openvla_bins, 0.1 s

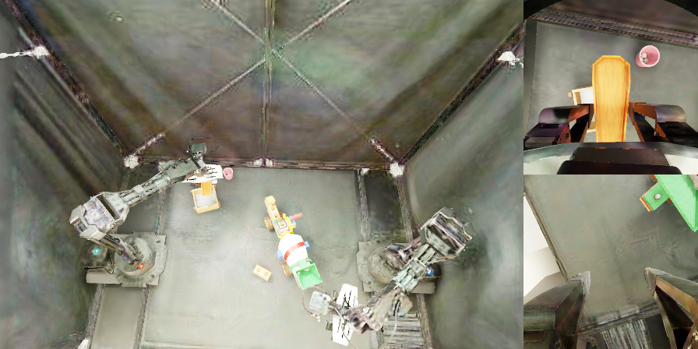R 204 411 930, -26 32 91, 30 -87 39, 51. L -217 30 1215, 2 23 97, 99 -13 1, 41. Camera 1244, 2 -44 -90

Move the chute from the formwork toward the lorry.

132 128 128 125 125 120 254 137 134 124 126 126 126 0
